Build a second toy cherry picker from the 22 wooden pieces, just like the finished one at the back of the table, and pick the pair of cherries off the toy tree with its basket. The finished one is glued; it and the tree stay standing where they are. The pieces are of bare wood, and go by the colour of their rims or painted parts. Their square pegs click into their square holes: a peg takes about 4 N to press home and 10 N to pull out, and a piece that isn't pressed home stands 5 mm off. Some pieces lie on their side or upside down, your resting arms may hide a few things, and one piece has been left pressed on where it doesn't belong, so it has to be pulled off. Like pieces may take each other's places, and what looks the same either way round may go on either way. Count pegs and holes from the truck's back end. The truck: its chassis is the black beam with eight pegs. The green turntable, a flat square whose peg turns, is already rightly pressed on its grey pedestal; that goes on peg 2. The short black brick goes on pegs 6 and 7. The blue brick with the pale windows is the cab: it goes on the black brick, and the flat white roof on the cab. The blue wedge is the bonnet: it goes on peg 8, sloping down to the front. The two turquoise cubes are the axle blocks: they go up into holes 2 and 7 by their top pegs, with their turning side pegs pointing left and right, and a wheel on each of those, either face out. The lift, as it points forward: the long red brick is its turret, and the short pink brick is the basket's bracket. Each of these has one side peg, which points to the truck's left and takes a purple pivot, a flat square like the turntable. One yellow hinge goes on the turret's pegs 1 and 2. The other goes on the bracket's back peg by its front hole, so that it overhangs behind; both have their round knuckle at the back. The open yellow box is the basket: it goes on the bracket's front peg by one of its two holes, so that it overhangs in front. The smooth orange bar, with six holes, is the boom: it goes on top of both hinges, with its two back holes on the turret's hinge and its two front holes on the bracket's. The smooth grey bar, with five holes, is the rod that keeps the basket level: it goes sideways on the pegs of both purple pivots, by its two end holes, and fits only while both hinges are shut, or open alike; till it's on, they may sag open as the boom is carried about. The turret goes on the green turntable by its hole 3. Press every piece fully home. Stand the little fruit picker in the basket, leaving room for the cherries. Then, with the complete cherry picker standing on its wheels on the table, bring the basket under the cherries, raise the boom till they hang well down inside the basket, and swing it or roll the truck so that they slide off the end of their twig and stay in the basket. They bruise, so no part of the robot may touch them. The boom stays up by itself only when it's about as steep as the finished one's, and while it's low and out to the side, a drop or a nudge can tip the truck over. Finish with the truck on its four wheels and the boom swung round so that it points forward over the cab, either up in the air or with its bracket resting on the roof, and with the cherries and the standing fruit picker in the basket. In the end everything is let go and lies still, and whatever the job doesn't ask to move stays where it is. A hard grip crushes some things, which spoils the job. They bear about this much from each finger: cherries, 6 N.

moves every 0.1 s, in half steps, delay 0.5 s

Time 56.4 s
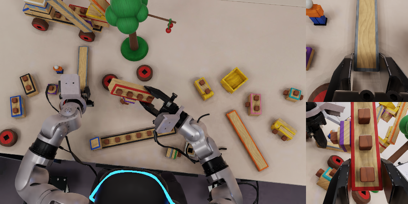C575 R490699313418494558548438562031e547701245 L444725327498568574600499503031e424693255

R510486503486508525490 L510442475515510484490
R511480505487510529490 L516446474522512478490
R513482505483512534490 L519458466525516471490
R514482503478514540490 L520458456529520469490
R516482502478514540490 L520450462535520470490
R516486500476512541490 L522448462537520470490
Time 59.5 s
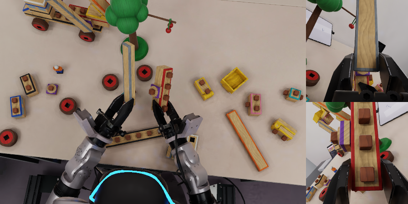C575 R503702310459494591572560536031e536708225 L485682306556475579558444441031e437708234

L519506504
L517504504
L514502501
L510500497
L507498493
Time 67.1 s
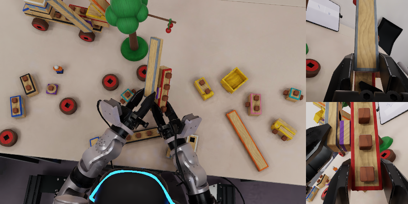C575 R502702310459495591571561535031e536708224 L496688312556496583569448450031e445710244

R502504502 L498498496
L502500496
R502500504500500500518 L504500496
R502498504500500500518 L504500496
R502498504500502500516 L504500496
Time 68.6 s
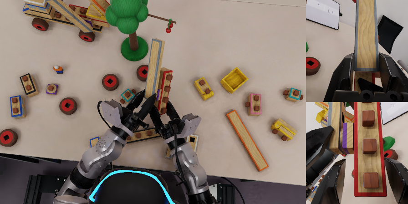C575 R502701310458493591570561537048e537708224 L497689311557497582570449450031e444710243

R515486488 L471506493503502514490
R508496495 L444512486507506529490
L425514477506510542490
R502504498 L423506478506512540490
R502504498 L450500485504508524490
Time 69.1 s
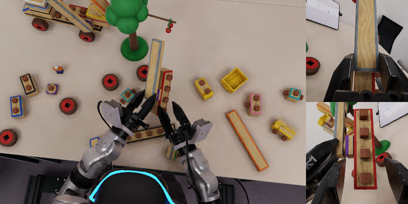C575 R509696305458493591570561537048e541706220 L497689311557497582570449450031e442709243

R502504498 L446496487504508522490
L436496484503512528490
L445500489503508526490
L443492492502510524490
L435492488501514528490
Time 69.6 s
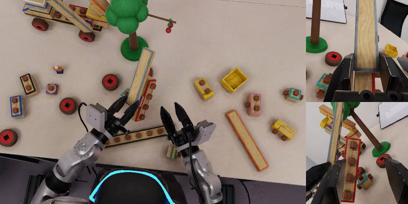C575 R509695304458493591570562537048e541706219 L483692307562510578577470443031e428702239

L441498494500508524490
L439492496500510522490
L431492491499514526490
L412498489494518537490
L410492489495520535490
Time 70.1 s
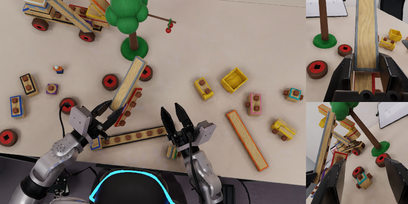C575 R510696304459494591570562536048e541705219 L472692302567522571574485434031e419692234

L411502493495522535490
L411514493493520535490
L417530494491520535490
L425538493491518531490
L441534498494514523490
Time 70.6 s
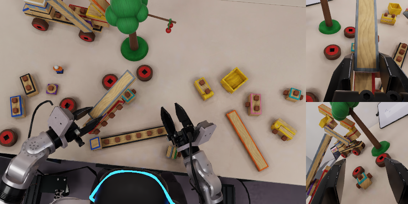C575 R510696304459494591570562536048e541705219 L460693298572539558564495423031e413680230

L456538498494508517490
L466534501495504513490
L470532503497502512490
L474526503499502510490
L476520504499500508490
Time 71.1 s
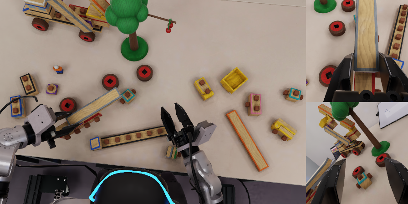C575 R510696304459494591570562536048e541705219 L446699294571558541549501413031e411673231

L479516506499500508490
L479514506499498508490
L478514504499498506490
L478514504501498506490
L481510506501498506490
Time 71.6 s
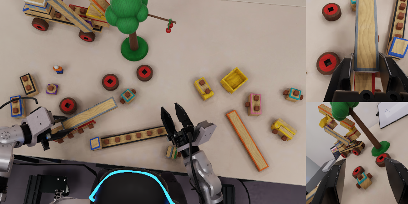C575 R510696304459494591570562536048e541705219 L443706293569563535544501410031e411673232

L483504508
L485500508
L487496509
L487496509
L487496509
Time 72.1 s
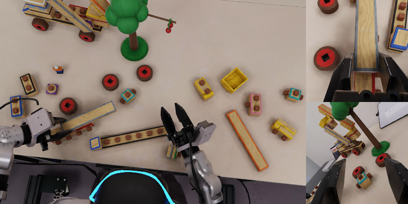C575 R510696304459494591570562536048e541705219 L441709293568566532542501409031e411674233

L489496507
L492496505
L496498502
hold
hold
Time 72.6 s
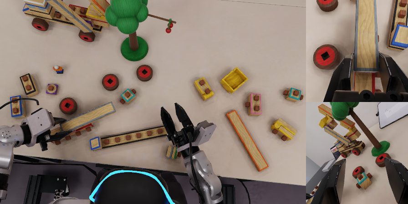C575 R510696304459494591570562536048e541705219 L440710293568566532542501409031e411674233

hold
L502504502498502500490
L504508502496502498490
L504512502
L504514498
L504514498
L504514498
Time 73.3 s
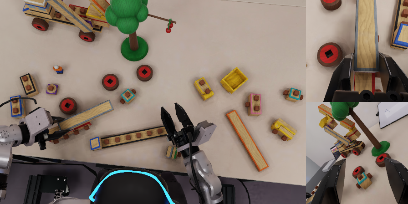C575 R510696304458494591570562536048e541705219 L440709294567567533543502410031e411673233

L502512500
L502510500
L502506500
L504504498
L504502500500502500518
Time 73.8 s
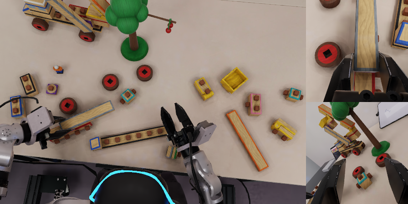C575 R510696304458494591570562536048e541705219 L440711294567567532543500410031e411674234

L504502500500502498518
L504502498500502498516
L502502498
L502502498
hold
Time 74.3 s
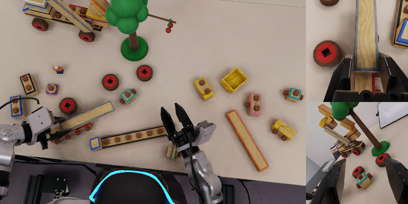C575 R510696304458494591570562536048e541705219 L440713294567567532543500410032e411675234

hold
L500490500
L498478500
L498454500
L500434502
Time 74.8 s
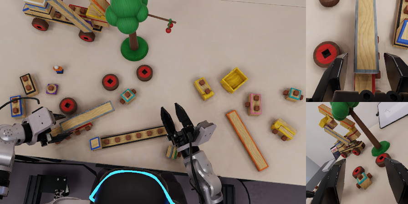C575 R510696304458494591570562536048e541705219 L440713294567567532542500409048e411674234

L494432523506484497496
L486436544509468493500
L477448555509456491500
L471454555509452491500
L469466553507452493500
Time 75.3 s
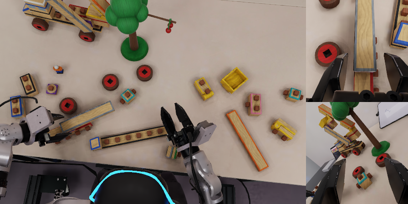C575 R510696304458494591570562536048e541705219 L440708293567568531542500409048e411672234

L469476551505452493500
L466488546503452494500
L464494544501452494500
L464500538498452496500
L463502534494452497500
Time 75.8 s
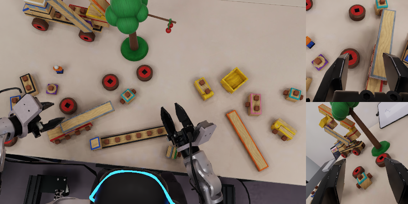C575 R510696304458494591570562536048e541705219 L435697303558562553566502425045e410670235

L462512526492452497500
L462518524490452499500
L469546515488460499500
L475570509486466501500e507540513
L480582504488472501500e511548509
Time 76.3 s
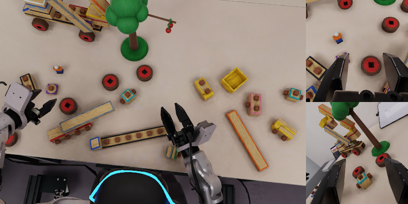C575 R510696304458494591570562536048e541705219 L428696313537560571588501453045e411671237

L486558501492482503500
L488546505493490507500
L491536513497492506500
L493538515498494504500
L493536511498494502500
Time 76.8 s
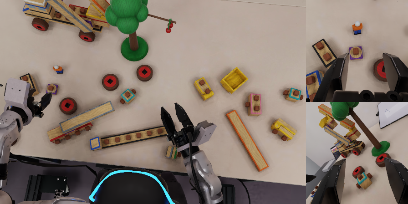C575 R510696304458494591570562536048e541705219 L422705317518564574598496480045e412675240

L493528509498496504500
L495520509
L495516509498496504500
L497514508
L497514506
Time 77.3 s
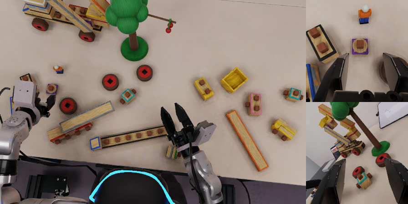C575 R510696304458494591570562536048e541705219 L421714318512568573599497486045e413681242

L495516507500496502500
L497508506
L498502504
L498498504
L498496504
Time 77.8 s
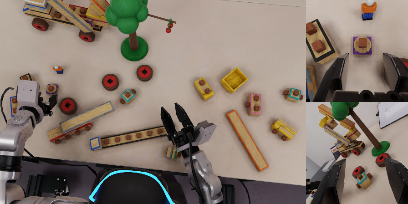C575 R510696304458494591570562536048e541705219 L421719319510569572599498488045e414683244

L498496502
L498496502
L498496502
L498496502
hold
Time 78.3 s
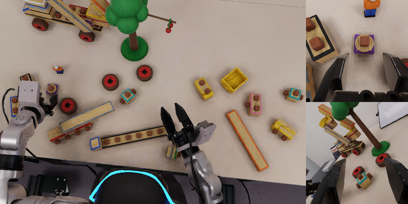C575 R510696304458494591570562536048e541705219 L421721320509569572599498490045e415684244

hold
L501502510500504500500
L500508520498506500500
L500518520
L499526514
L501524510
L503520508
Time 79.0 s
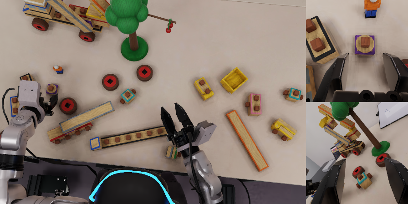C575 R510696304458494591570562536048e541705219 L420720321509568573599499489045e415684245

L503518508
L503518508
L503514508
L503512506
L504510504
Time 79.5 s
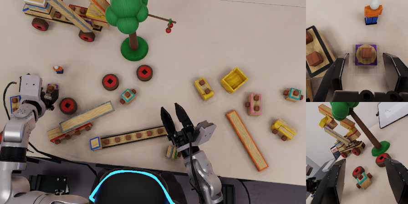C575 R510696304458494591570562536048e541705219 L420722325509569572599499488045e416685249

L504510502498502498460
L504506500500502498460
L504504500500502498469
L504506498498500500473
L504508498498500500473
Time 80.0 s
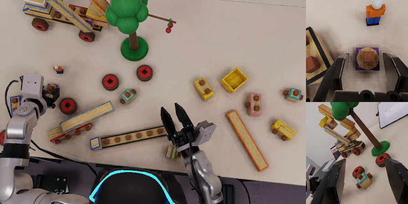C575 R510696304458494591570562536048e541705219 L420724327509569572599499488045e417686251

L504508498498500500473
L504506498
L504506498
L502506496
L502506496
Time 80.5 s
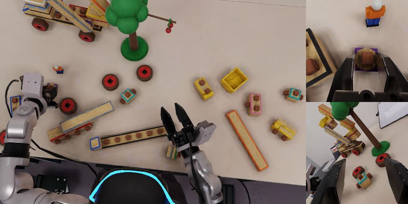C575 R510696304458494591570562536048e541705219 L421724327510568572599499487027e418686251

L502506496
L502506496
L502506496
L502504498
R500492504507502491500 L514478497500506496490
R501482506514504482500 L527452493501510492490
R499474508520506476500 L538426496503512490490
R499478506520506476500 L549414505511514489490
R499482508520506476500 L561422504513516487490
